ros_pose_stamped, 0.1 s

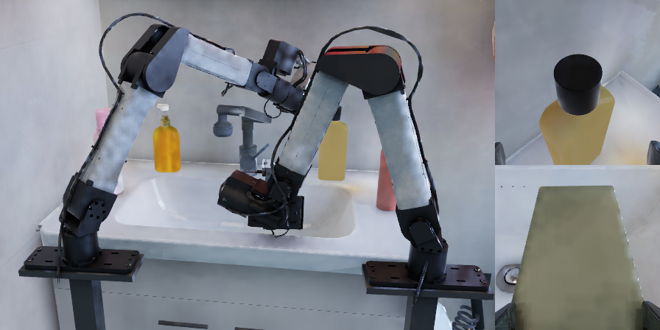R 209 -43 165, 92 -3 -38, -4 -100 0, 65. L 453 -127 324, 64 -62 -45, -70 -72 0, 76. Camera -853 -76 659, 93 9 -35, 9 -100 0
right_pose: {position: {x: 0.2094, y: -0.0427, z: 0.1645}, orientation: {x: 0.831, y: -0.015, z: 0.556, w: 0.011}}
right_gripper: {position: 0.0653}
left_pose: {position: {x: 0.4526, y: -0.1267, z: 0.3236}, orientation: {x: 0.790, y: -0.320, z: 0.484, w: 0.198}}
left_gripper: {position: 0.0762}

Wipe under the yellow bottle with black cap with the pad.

right_pose: {position: {x: 0.2094, y: -0.0427, z: 0.1646}, orientation: {x: 0.830, y: -0.015, z: 0.557, w: 0.011}}
right_gripper: {position: 0.0255}
left_pose: {position: {x: 0.4544, y: -0.1314, z: 0.3366}, orientation: {x: 0.777, y: -0.324, z: 0.498, w: 0.206}}
left_gripper: {position: 0.0757}
